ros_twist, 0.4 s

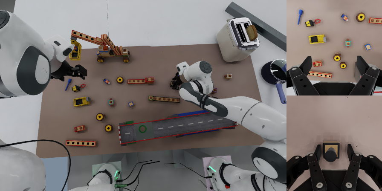R 624 -102 10, 9 24 -97, 93 -35 0, 57. L 549 434 371, 2 3 -100, 5 -100 -2, 87. Camera 324 140 934, 23 -2 -97, -5 -100 1

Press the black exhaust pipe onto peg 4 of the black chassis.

right_twist: {linear: {x: 0.002, y: -0.001, z: 0.034}, angular: {x: 0.00, y: 0.00, z: 0.00}}
right_gripper: {position: 0.058}
left_twist: {linear: {x: 0.000, y: 0.000, z: 0.000}, angular: {x: 0.00, y: 0.00, z: 0.00}}
left_gripper: {position: 0.087}
